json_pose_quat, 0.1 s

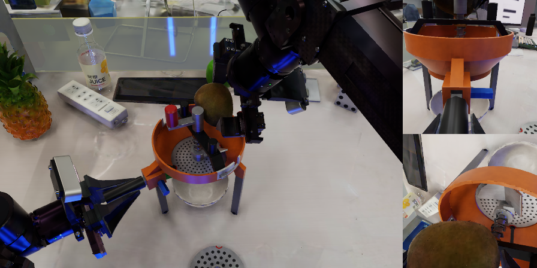R 445 -55 241, 33 41 -85, -92 -7 -39, 66. L 362 86 126, 47 -88 4, -88 -47 -1, 20. Camera 71 -26 604, 65 -1 -76, -1 -100 0
{"right": {"position": [0.445, -0.055, 0.241], "rotation": [0.273, -0.732, 0.625, 0.005], "gripper": 0.066}, "left": {"position": [0.362, 0.086, 0.126], "rotation": [0.370, 0.594, -0.360, 0.617], "gripper": 0.020}}

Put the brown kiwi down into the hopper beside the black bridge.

{"right": {"position": [0.444, -0.055, 0.240], "rotation": [0.272, -0.732, 0.625, 0.006], "gripper": 0.060}, "left": {"gripper": 0.000}}
